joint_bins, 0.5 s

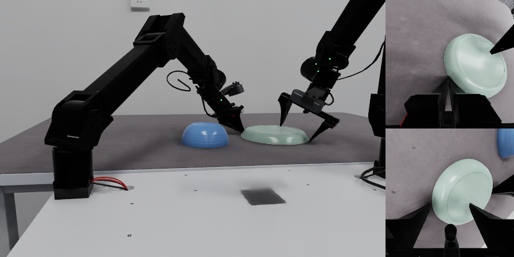R joints 1 88 45 -29 -16 -133, 305 -253 30, 28 28 -92, 63 66 40, 92. L joints -37 150 125 -38 33 26, 422 -122 12, -1 -67 -75, -94 -24 23, 0. Camera -495 183 196, 97 -15 -19, -16 -99 1

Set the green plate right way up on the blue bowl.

128 127 129 127 128 128 254 122 125 124 133 126 122 0
